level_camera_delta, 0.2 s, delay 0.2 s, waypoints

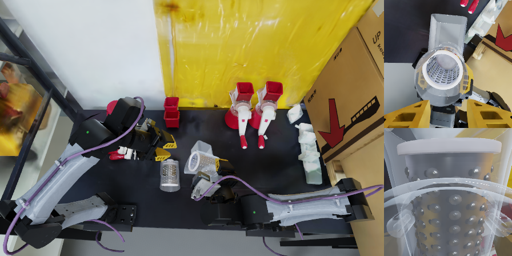R 76 742 230, -31 33 89, 48 -76 44, 71. L -57 650 264, 76 65 2, 54 -65 53, 27. Camera 969, 1 89 46, 100 -2 0

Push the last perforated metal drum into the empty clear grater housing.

R500550520427513504459 L462512554527495516560
